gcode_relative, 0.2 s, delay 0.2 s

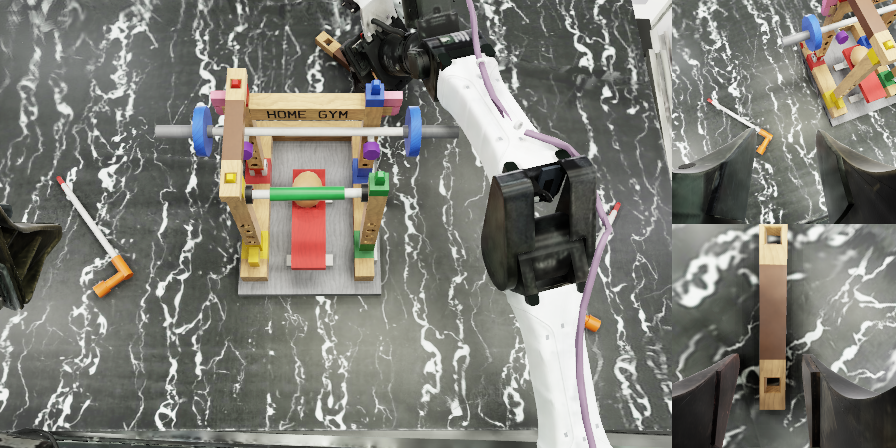R 596 -71 19, 47 52 -71, 75 -66 1, 50. L 224 240 325, 84 -29 -46, -29 -95 7, 45. Camera 61 -27 803, 34 0 -94, 4 -100 2

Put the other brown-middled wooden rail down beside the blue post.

T1 G91 G1 X0.5 Y-0.1 Z1.8 A0.1 B-0.2 C0.0 S46.2
T2 G91 G1 X0.0 Y0.0 Z0.0 A0.0 B0.0 C0.0 S46.4
